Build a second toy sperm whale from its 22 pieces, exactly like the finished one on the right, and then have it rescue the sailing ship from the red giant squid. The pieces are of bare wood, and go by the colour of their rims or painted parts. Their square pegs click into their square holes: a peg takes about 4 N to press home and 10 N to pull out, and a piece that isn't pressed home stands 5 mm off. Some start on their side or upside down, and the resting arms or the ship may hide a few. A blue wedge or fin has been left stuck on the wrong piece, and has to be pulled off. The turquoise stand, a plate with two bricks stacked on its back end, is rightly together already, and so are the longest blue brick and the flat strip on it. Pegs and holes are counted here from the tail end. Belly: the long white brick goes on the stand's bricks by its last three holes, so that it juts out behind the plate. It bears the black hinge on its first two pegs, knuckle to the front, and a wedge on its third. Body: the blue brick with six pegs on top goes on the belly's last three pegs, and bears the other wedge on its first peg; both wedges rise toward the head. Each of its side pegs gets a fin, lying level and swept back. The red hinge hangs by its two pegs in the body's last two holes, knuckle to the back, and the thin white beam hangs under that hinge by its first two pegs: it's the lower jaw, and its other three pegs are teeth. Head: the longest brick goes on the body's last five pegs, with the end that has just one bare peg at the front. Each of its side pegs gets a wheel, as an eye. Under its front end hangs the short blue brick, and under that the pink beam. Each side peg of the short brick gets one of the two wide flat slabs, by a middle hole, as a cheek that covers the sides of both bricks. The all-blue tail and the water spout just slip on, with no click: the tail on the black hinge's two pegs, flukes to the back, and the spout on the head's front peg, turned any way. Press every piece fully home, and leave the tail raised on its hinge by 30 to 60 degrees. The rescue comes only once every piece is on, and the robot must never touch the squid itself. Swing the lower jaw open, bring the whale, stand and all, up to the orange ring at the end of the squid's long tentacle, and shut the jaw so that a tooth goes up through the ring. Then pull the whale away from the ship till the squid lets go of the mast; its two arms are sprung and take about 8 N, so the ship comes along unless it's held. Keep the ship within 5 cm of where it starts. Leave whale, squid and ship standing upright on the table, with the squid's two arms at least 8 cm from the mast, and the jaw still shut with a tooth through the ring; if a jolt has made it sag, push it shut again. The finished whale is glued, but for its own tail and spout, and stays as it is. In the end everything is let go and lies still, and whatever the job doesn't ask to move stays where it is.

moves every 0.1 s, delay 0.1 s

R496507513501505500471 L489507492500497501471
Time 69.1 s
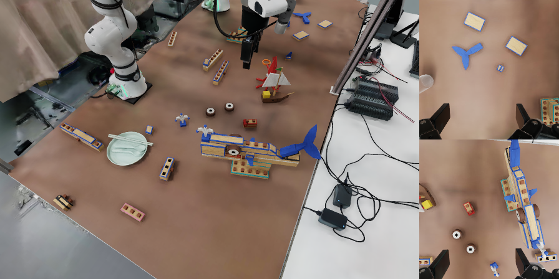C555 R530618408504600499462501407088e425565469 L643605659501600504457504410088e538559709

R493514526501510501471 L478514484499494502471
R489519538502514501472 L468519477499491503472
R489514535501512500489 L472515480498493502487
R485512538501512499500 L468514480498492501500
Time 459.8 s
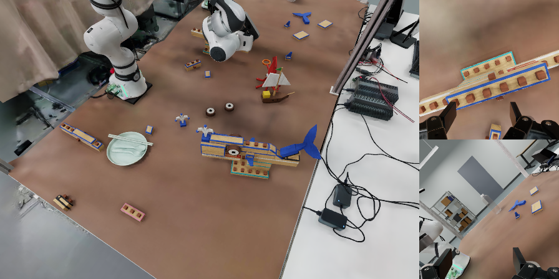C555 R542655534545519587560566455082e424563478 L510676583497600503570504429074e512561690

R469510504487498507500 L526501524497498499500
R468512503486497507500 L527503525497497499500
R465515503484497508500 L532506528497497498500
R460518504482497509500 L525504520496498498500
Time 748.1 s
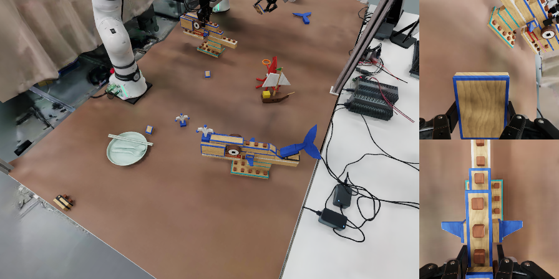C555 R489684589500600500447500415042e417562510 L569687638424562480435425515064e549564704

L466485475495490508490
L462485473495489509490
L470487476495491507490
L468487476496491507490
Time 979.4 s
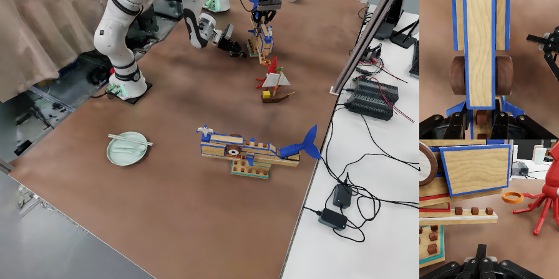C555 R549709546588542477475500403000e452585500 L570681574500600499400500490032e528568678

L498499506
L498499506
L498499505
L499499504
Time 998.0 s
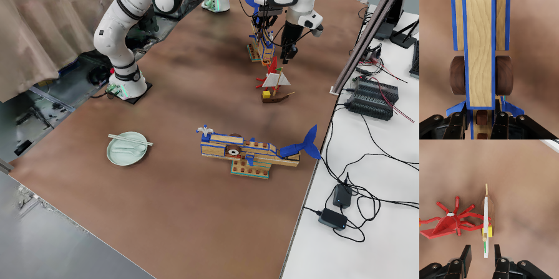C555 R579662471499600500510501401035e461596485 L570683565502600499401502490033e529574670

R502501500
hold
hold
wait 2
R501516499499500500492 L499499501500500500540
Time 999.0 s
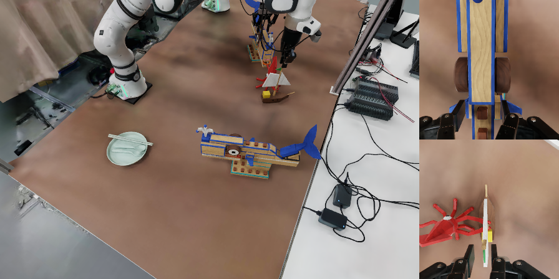C555 R580673471500600501510501400027e461596485 L571678563502600496401502490070e529573672

R499531499 L497514509503500501524
R500527499 L497517510504500501512
R501522498 L497518511504500501500
R502518497 L497518510504500501500
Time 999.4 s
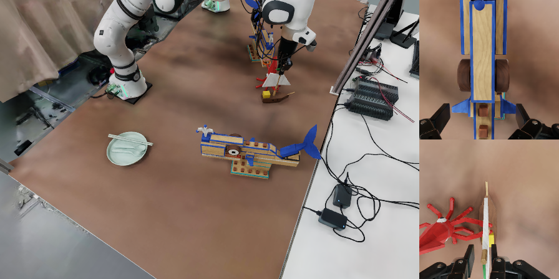C555 R579680471500600501510501400027e461596486 L571678563502600496401502490088e528572672

R502513496 L498519502504500501500
R503510496 L499518492
R504507496 L501517483
R504506496 L503516476
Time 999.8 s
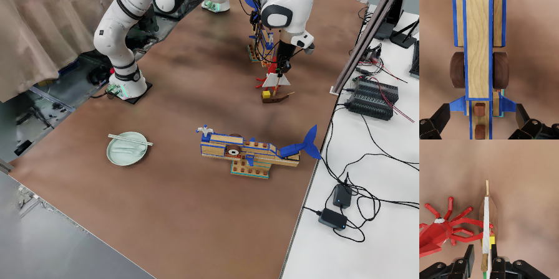C555 R578682472500600501510501400027e461596486 L570683565501600499400501490088e529573671

R504505495 L504514472
R504505495 L505513472501500501500
R504504495 L504511474
R504504495 L504508480
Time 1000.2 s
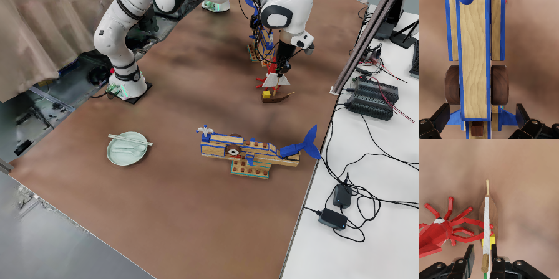C555 R578683471500600501510501400027e461596485 L570686560501600499400501491088e530577666

R504504496 L504507482
R504503497 L504506484
R504501498 L504506484
R504500499 L504507483
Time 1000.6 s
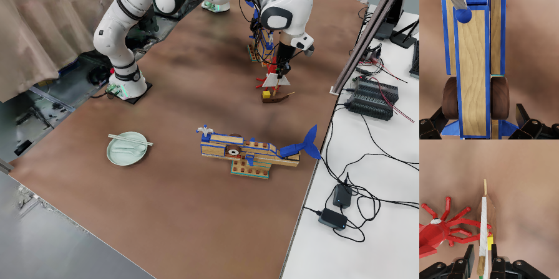C555 R579684470500600501509501400027e461596485 L570688557501600500400501491088e530580664

R504498500 L504507483
R502499501 L504506486
R501499501 L504505489
L504504491
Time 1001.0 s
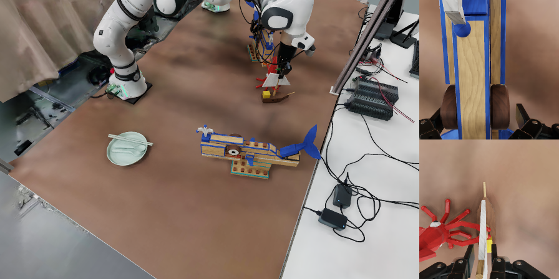C555 R580684471501600500510500400027e462597485 L570689555501600500400501491088e530581662

R498500500 L503503492
R497500500 L503502492
R497500500 L503502493
R498499500 L502502494500499501460
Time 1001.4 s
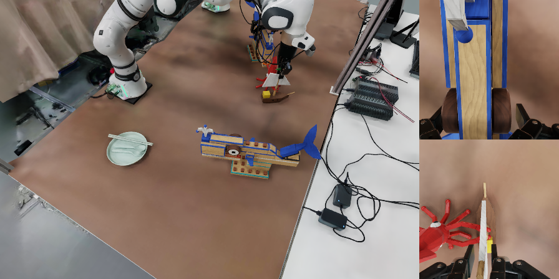C555 R580684471500600500510500400027e462597485 L571689554500600500400500491088e531583661

L501502496500499501460
L500501499500500500460
L499500501500500500460
L499500501500500500460
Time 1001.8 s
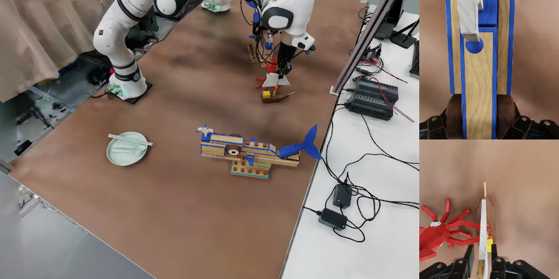C555 R580684471500600500510500400027e462597485 L572689553500600500400500490072e532584660

L499500501500500500460
hold
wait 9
R499500500500500500473
R499500500500500500473
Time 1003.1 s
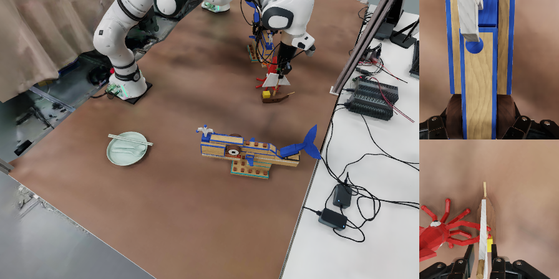C555 R580684471500600500510500400026e462597485 L572689553500600500400500490072e532584660

R499500500500500500474
R499500500500500500491
R499500500500500500492
R499500500500500500492
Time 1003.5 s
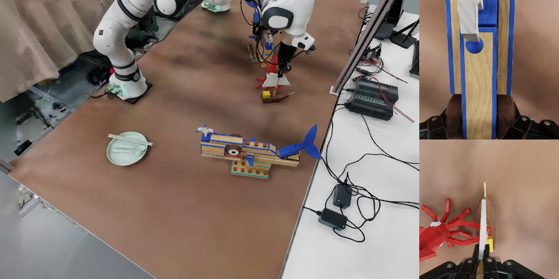C555 R579684471500600500510500400008e462597485 L571689553500600500400500490072e532584661

R499500500500500500492
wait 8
L499501503
L498503506
L498505509
L497507512
L497508515501500500490
L497510518
L496510521
L496510523
L496511527
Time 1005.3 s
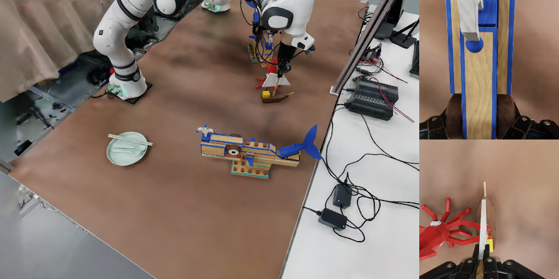C555 R579684470500600500509500400008e462597485 L572689553500600498400500490072e532583661

L496511530503500501490
L495511533503500501490
L495510535504500501490
L495510536504500501490
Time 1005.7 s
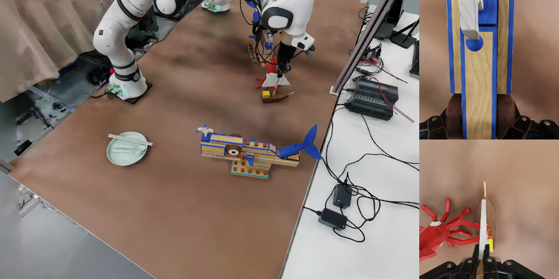C555 R579684471500600501510501400008e461597485 L571689554501600497401500490072e531582662

L495509538505500501490
L495510540505501501490
R501500498 L495510542505501501490
R501500496 L495510543506501501490
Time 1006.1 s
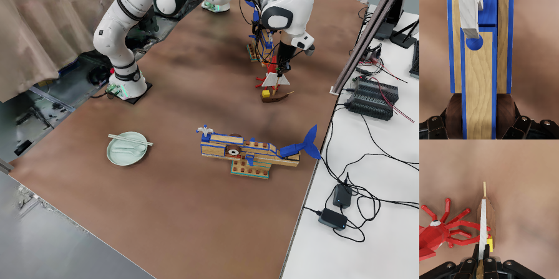C555 R579684472500600501510501400008e461597485 L571689555501600496401500490072e531580664

R501500496 L495511545506501502490
R501500495 L495512547506501502490
R501500495 L495513547506501502490
R501500496 L495515548506501501490
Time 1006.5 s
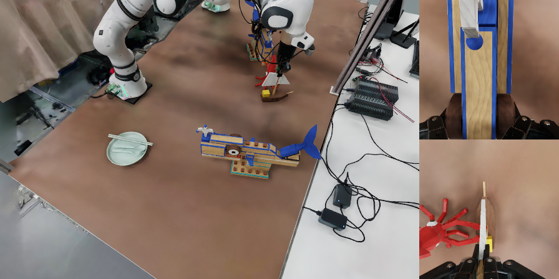C555 R579684470500600500509500400008e461597485 L571689558501600496401500489072e530578666

L496516546506501501490
R502500505 L497516547506501501490
R502500507 L497516547506501501490
R502500507 L498514549506502501490
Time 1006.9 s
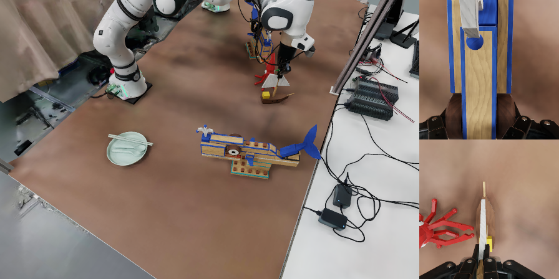C555 R579684469500600500509500400008e461597484 L570689562500600496401500489072e530576668

R502500506 L498514550506502501490
R502500505 L498514551506502501490
R502500503 L499513551506502501490
L500514552506502500490
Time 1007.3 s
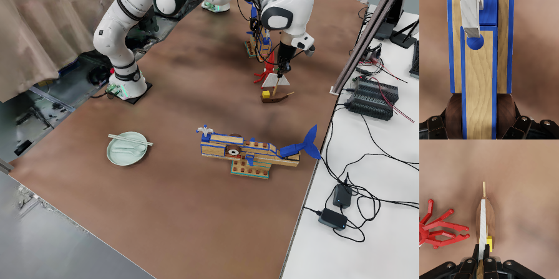C555 R579684470500600500510500400008e461597485 L569689566500600496401499489072e529574671

L501514553506502500490
L501515554506502500490
L502513556506502500490
L502511557506502500490
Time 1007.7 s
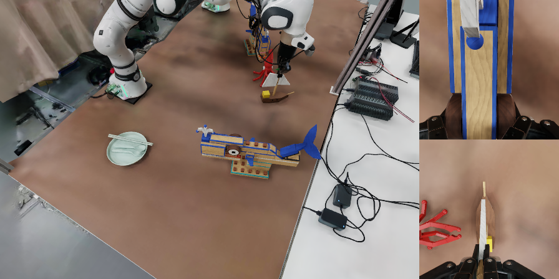C555 R579684471500600500510500400008e461597485 L568690571499600496401499489072e529571674

L503511558506502500490
L503510558505502500490
L503509557505502500490
L503510556505502499490
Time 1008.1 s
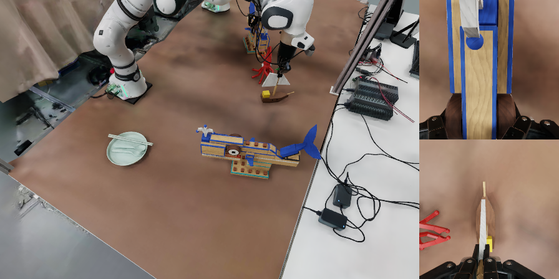C555 R579684471500600500510500400008e461597485 L567690578499600497401499489072e528568679

L503511555505502499490
L504511548504502499490
L504512547504502499490
L504512546505502499490
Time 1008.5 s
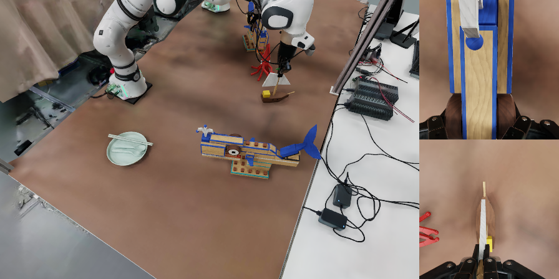C555 R580683471500600500510500400008e461597485 L567690583499600496401499488072e527566682

L505511546505502499490
L505512543505502499490
L505513543505502499490
L505514543505502499490
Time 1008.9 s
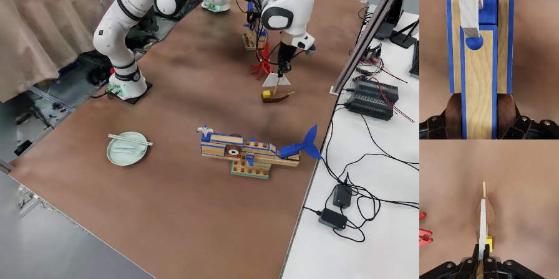C555 R580684471500600500510500400008e462597485 L566690585499600496401499488072e527565684

L505512543505502499490
L505512545505503499490
L506512543505503499490
L506512540505503499490
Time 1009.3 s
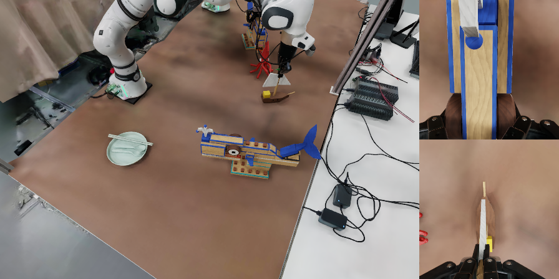C555 R580684470500600500510500400008e462597485 L566690587499600496401499488072e527564685

L506513537505502499490
L506514535505502499490
L507515534505502499490
L500500500500500500490
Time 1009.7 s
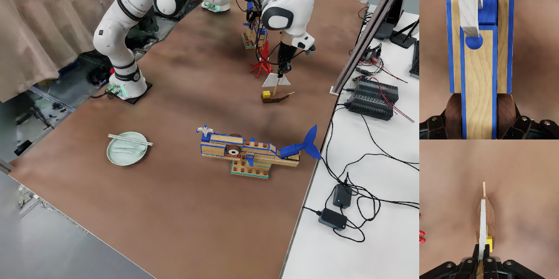C555 R580684470500600500510500400008e462597485 L566690588499600496401499488072e526563686

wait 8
R500500500
hold
hold
R500500500500500500540
R500500500500500500540
R500500500500500500540
R500500500500500500530
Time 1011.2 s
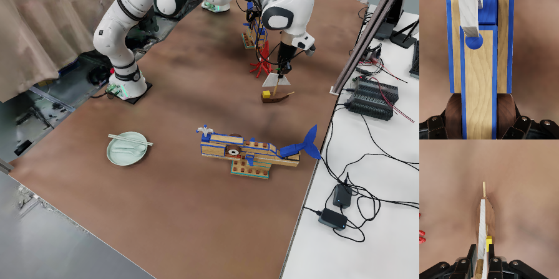C555 R580683470500600500510500400040e462597485 L566690588499600496401499488072e526563686

R500501500500500500516
hold
hold
hold
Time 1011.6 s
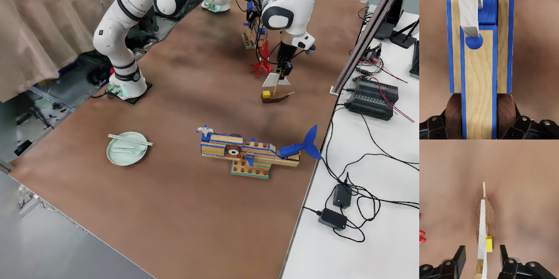C555 R580684470500600500510500400050e462597485 L566690588499600496401499488072e526563686

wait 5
R500477500
R500454500
R492435506500501498500
R483425511499501496500
R471436518498502495500
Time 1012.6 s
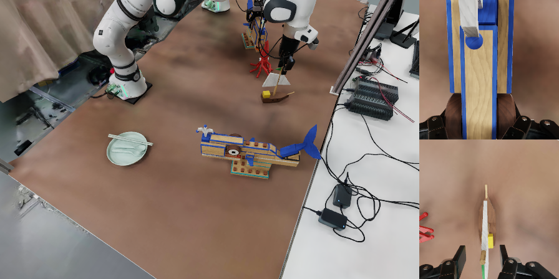C555 R581671472503600502509501400050e459593485 L566690588499600496401499488072e526563686

R459452524498502495500
R450468527497502495500
R456484520496501496500e448444517
R452491520496502495460e444447517
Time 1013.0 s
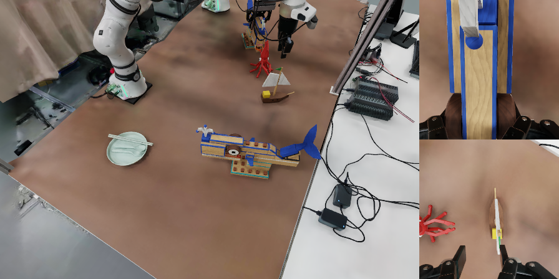C555 R573657480509600503508502400049e448579487 L566690588499600496401499488072e526563686

R450493520495502494460
R447492523496503492460
R453493516496502494468
R450494517496503493484
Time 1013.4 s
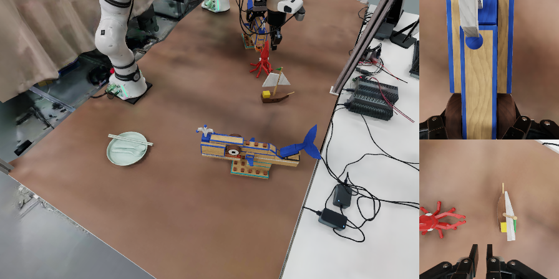C555 R566655487515599501506501400009e438570490 L566690588499600496401499488072e526563686

R449496517496503492491
R447499521496503490500
R453500516497502492500
R451500519497502492500
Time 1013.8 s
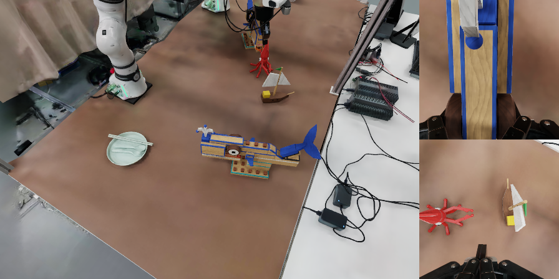C555 R556654494523597499503499400000e424562491 L566690588499600496401499488072e526563686

R450499520497502491500
R448499524497503489500
R455499520498502491500
R454498524498502489500
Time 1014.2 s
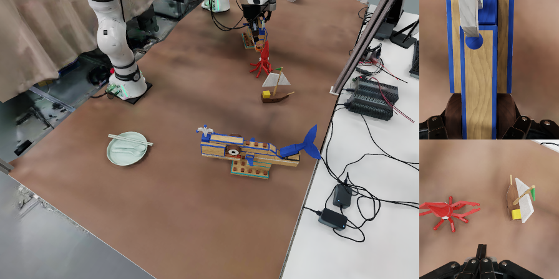C555 R547654501531595497499497400000e413558491 L566690588499600496401499488072e526563686

R455497525497502488500
R453498530497502486500
R458499525498501489500
R460499529499501487500
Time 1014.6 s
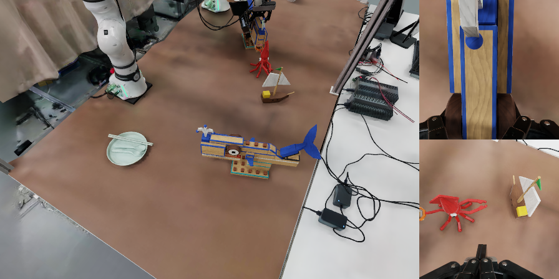C555 R539654509541591494496496400000e403556491 L566690588499600496401499488072e526563686

R464498531498502485500
R465498537498503483500
R470499542498503483500
R476499543499503482500
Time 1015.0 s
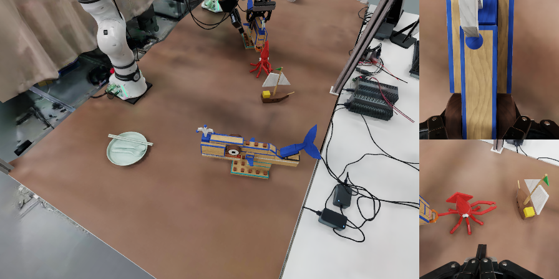C555 R533654522555583491491495401000e397555492 L566690588499600496401499488072e526563686

R483499541499503482500
R491509536499502485500
R497520532499502488500
R503529531499501490500
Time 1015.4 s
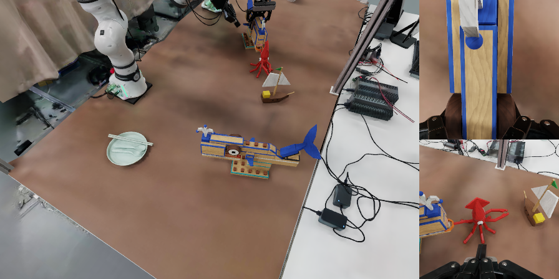C555 R531654532566574487486496401000e397555495 L566690588499600496401499488072e526563686

R505526523500500494500
R510530524500500495500
R513532525499500495500
R514537528499500494500
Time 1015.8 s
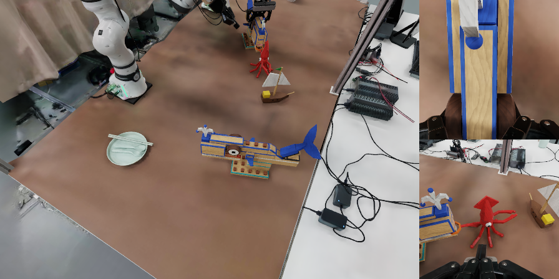C555 R534663539572568485483497402000e406556497 L566690588499600496401499488072e526563686

R510532524499499496500
R510534527500499496500
R510535529499499495500
R510538533499499493500
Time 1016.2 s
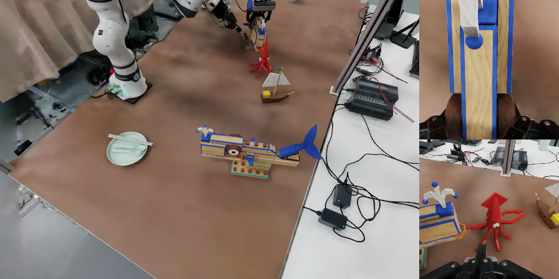C555 R538671545575564483480497402000e417560498 L566690588499600496401499488072e526563686

R506532529499498495500
R507534530499498496500
R509535530499498495500
R511538533499499493500
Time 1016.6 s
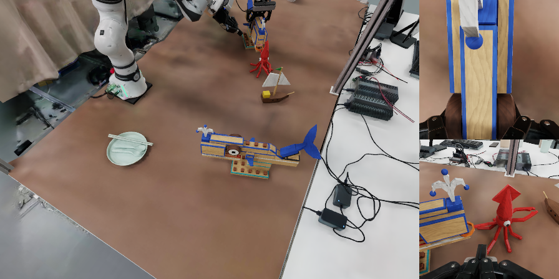C555 R541679552578561482479498402000e426564500 L566690588499600496401499488072e526563686

R507532528499498495500
R506535531499498495500
R508536531499498495500
R510538533498498493500
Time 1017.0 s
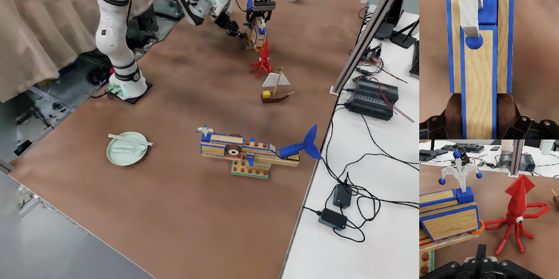C555 R544688559581555480477499403000e437571505 L566690588499600496401499488072e526563686

R506532528498498495500
R507534530499498495500
R509535531499498494500
R510535532498498493500
